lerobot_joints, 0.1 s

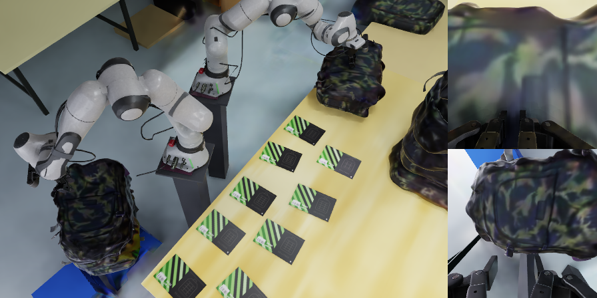R joints -114 26 -34 -118 20 131 -9, -467 -563 238, 9 5 -99, -47 88 0, 49. L joints 17 52 6 -85 -30 154 46, 735 548 174, 37 -1 -93, -2 -100 1, 17. Camera 411 -1104 1517, -17 56 -81, 97 24 -4
{"right_j1.pos": -114.0, "right_j2.pos": 25.9, "right_j3.pos": -34.1, "right_j4.pos": -117.5, "right_j5.pos": 20.2, "right_j6.pos": 131.3, "right_j7.pos": -9.3, "right_grip.pos": 56, "left_j1.pos": 17.3, "left_j2.pos": 51.9, "left_j3.pos": 6.2, "left_j4.pos": -84.8, "left_j5.pos": -30.1, "left_j6.pos": 153.7, "left_j7.pos": 46.1, "left_grip.pos": 19}

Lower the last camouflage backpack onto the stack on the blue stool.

{"right_j1.pos": -114.0, "right_j2.pos": 25.9, "right_j3.pos": -34.1, "right_j4.pos": -117.5, "right_j5.pos": 20.2, "right_j6.pos": 131.3, "right_j7.pos": -9.3, "right_grip.pos": 55, "left_j1.pos": 17.4, "left_j2.pos": 52.3, "left_j3.pos": 6.2, "left_j4.pos": -84.7, "left_j5.pos": -30.1, "left_j6.pos": 153.9, "left_j7.pos": 46.1, "left_grip.pos": 0}
